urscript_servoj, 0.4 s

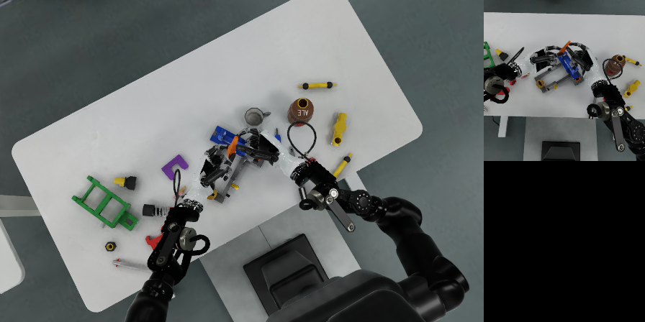R joints 31 -1 57 99 -52 -38 -31, 498 -19 282, 61 58 54, 77 -29 -56, 23, tips -67 135 178, -67 173 195, -65 125 143, -84 131 131, -103 137 120. L joints -90 31 26 -80 -44 -7 -10, 486 3 261, 25 -89 38, 73 -8 -67, 21, tips 39 115 195, 42 171 209, 45 124 155, 66 127 146, 87 134 139. Camera 343 54 1395, 9 -5 -99, -48 -88 0
servoj([0.5447, -0.0188, 0.9885, 1.7272, -0.9013, -0.6589, -0.5484]) # right
rq_move(189) # right
set_thumb([-0.067, 0.135, 0.178]) # right
set_index([-0.067, 0.173, 0.195]) # right
set_middle([-0.065, 0.125, 0.143]) # right
set_ring([-0.084, 0.131, 0.131]) # right
set_little([-0.103, 0.137, 0.120]) # right
servoj([-1.5693, 0.5355, 0.4549, -1.3989, -0.7600, -0.1149, -0.1807]) # left
rq_move(197) # left
set_thumb([0.039, 0.115, 0.195]) # left
set_index([0.042, 0.171, 0.209]) # left
set_middle([0.045, 0.124, 0.155]) # left
set_ring([0.066, 0.127, 0.146]) # left
set_little([0.087, 0.134, 0.139]) # left

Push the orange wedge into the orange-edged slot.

servoj([0.5261, -0.1611, 1.0983, 1.8295, -0.8202, -0.6038, -0.6314]) # right
rq_move(172) # right
rq_move(255) # left
